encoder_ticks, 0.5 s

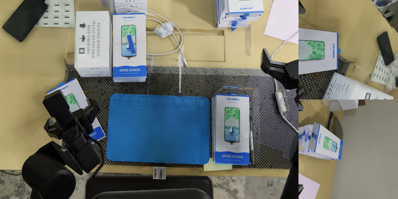R joints 13 -7 -24 -127 -5 35 35, 464 -335 208, 93 25 -25, 26 -96 3, 107. L joints 26 8 -7 -139 48 50 66, 318 217 75, 58 31 -75, 46 -89 0, 107. Camera 149 -2 1013, 20 0 -98, -1 -100 0
2193,1964,1776,605,1990,2442,2445,107,2344,2135,1965,468,2595,2613,2804,107

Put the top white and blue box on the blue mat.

2193,1964,1776,605,1990,2442,2445,107,2283,2160,1987,551,2712,2620,2845,107
